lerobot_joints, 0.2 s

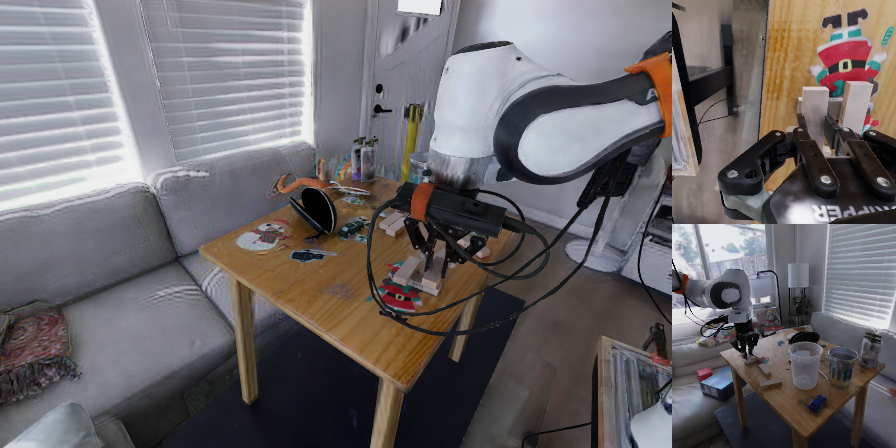R joints -7 -15 19 -136 3 121 98, 447 99 48, -1 -3 -100, 100 5 -1, 25. Camera 336 588 404, 48 -72 -50, -82 -57 2
{"j1.pos": -6.9, "j2.pos": -15.0, "j3.pos": 19.3, "j4.pos": -135.9, "j5.pos": 3.4, "j6.pos": 121.1, "j7.pos": 98.1, "grip.pos": 28}

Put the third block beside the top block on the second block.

{"j1.pos": -6.8, "j2.pos": -14.7, "j3.pos": 19.2, "j4.pos": -137.4, "j5.pos": 4.7, "j6.pos": 123.9, "j7.pos": 98.4, "grip.pos": 0}
